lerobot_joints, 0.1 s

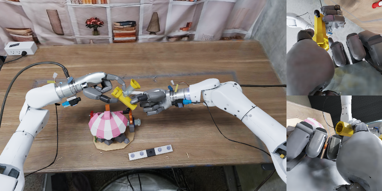R joints -24 -51 -44 -98 65 -37 41, 455 5 222, -49 85 22, -34 -41 85, 26, tips -47 -146 232, -46 -182 233, -14 -138 140, 5 -143 133, 21 -150 124. L joints 30 31 26 -64 -22 -46 -56, 478 45 242, -52 -76 -39, 82 -57 0, 41, tips -69 143 222, -68 193 222, -32 150 130, -10 154 129, 2 168 110. Camera 34 -9 875, 57 -4 -82, -7 -100 0
{"right_j1.pos": -24.0, "right_j2.pos": -51.2, "right_j3.pos": -44.1, "right_j4.pos": -98.0, "right_j5.pos": 64.6, "right_j6.pos": -37.0, "right_j7.pos": 41.3, "right_grip.pos": 27, "right_thumb_x.pos": -46.9, "right_thumb_y.pos": -146.3, "right_thumb_z.pos": 232.4, "right_index_x.pos": -46.3, "right_index_y.pos": -181.8, "right_index_z.pos": 232.9, "right_middle_x.pos": -14.1, "right_middle_y.pos": -137.9, "right_middle_z.pos": 139.7, "right_ring_x.pos": 5.0, "right_ring_y.pos": -143.2, "right_ring_z.pos": 132.9, "right_little_x.pos": 20.5, "right_little_y.pos": -149.8, "right_little_z.pos": 123.6, "left_j1.pos": 29.7, "left_j2.pos": 31.1, "left_j3.pos": 26.1, "left_j4.pos": -64.2, "left_j5.pos": -22.2, "left_j6.pos": -45.6, "left_j7.pos": -56.2, "left_grip.pos": 43, "left_thumb_x.pos": -69.2, "left_thumb_y.pos": 142.7, "left_thumb_z.pos": 222.1, "left_index_x.pos": -67.8, "left_index_y.pos": 193.0, "left_index_z.pos": 221.7, "left_middle_x.pos": -32.1, "left_middle_y.pos": 149.6, "left_middle_z.pos": 130.2, "left_ring_x.pos": -9.6, "left_ring_y.pos": 153.8, "left_ring_z.pos": 128.5, "left_little_x.pos": 2.5, "left_little_y.pos": 167.8, "left_little_z.pos": 110.4}

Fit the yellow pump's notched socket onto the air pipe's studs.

{"right_j1.pos": -24.0, "right_j2.pos": -51.2, "right_j3.pos": -44.1, "right_j4.pos": -98.0, "right_j5.pos": 64.6, "right_j6.pos": -37.0, "right_j7.pos": 41.3, "right_grip.pos": 17, "right_thumb_x.pos": -47.1, "right_thumb_y.pos": -145.8, "right_thumb_z.pos": 232.5, "right_index_x.pos": -46.3, "right_index_y.pos": -181.9, "right_index_z.pos": 232.9, "right_middle_x.pos": -14.1, "right_middle_y.pos": -137.9, "right_middle_z.pos": 139.7, "right_ring_x.pos": 5.0, "right_ring_y.pos": -143.1, "right_ring_z.pos": 133.0, "right_little_x.pos": 20.5, "right_little_y.pos": -149.8, "right_little_z.pos": 123.6, "left_j1.pos": 28.8, "left_j2.pos": 31.2, "left_j3.pos": 25.9, "left_j4.pos": -63.0, "left_j5.pos": -23.1, "left_j6.pos": -45.9, "left_j7.pos": -57.4, "left_grip.pos": 46, "left_thumb_x.pos": -68.9, "left_thumb_y.pos": 143.3, "left_thumb_z.pos": 222.0, "left_index_x.pos": -67.5, "left_index_y.pos": 192.5, "left_index_z.pos": 221.6, "left_middle_x.pos": -32.2, "left_middle_y.pos": 149.7, "left_middle_z.pos": 130.0, "left_ring_x.pos": -9.6, "left_ring_y.pos": 153.8, "left_ring_z.pos": 128.5, "left_little_x.pos": 2.5, "left_little_y.pos": 167.8, "left_little_z.pos": 110.4}
